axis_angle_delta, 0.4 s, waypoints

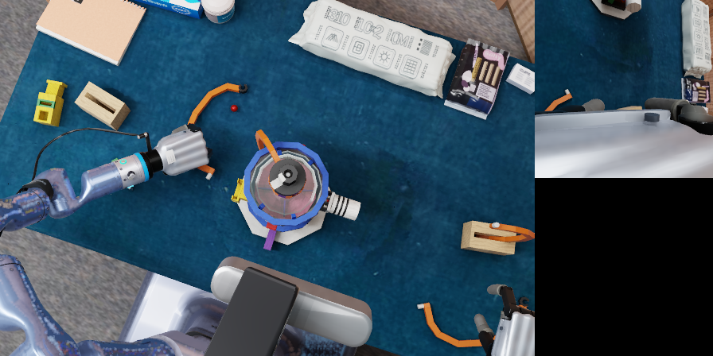R 307 -385 284, 39 51 -77, 88 2 47, 42, tips -23 75 135, -29 135 135, -29 84 76, -47 87 73, -63 88 64. L 421 240 34, 11 8 -99, 52 -85 -1, 12, tips 32 90 130, 36 122 128, 36 85 76, 53 87 71, 71 91 66. Camera 214 -22 1363, 16 6 -99, 35 -94 0

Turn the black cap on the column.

right position: 1.5 3.9 1.1; rotation: 0.15 0.58 0.80 10.0; gripper: 4.8; thumb: 0.0 0.0 0.0; index: 0.0 0.0 0.0
left position: -1.0 -0.2 3.0; rotation: -0.56 0.82 0.11 2.7; gripper: 0.0; thumb: 0.0 0.0 0.0; index: 0.0 0.0 0.0
